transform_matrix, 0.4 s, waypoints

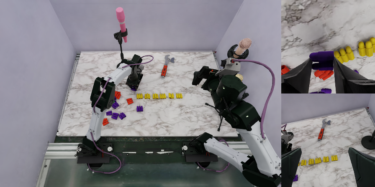R 242 -251 403, 99 -4 -15, -7 -98 -18, 87. L 404 78 49, 18 -16 -97, -39 -92 8, 36. Camera -174 46 947, 51 -1 -86, -1 -100 0
right matrix: 0.142 -0.069 0.987 0.242 -0.189 -0.981 -0.042 -0.251 0.972 -0.180 -0.152 0.403; gripper: 0.087
left matrix: 0.902 -0.391 0.183 0.404 -0.366 -0.917 -0.159 0.078 0.231 0.077 -0.970 0.049; gripper: 0.036

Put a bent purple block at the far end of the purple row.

right matrix: 0.141 -0.070 0.988 0.242 -0.189 -0.981 -0.042 -0.251 0.972 -0.181 -0.151 0.403
left matrix: 0.596 -0.794 0.121 0.345 -0.707 -0.590 -0.390 -0.055 0.380 0.147 -0.913 0.073; gripper: 0.020
